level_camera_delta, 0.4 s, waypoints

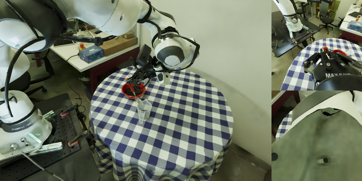R -35 431 570, -77 61 20, 23 -2 97, 18. Camera 672, 0 65 76, 100 0 0

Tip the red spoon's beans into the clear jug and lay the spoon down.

R523500490500499512483
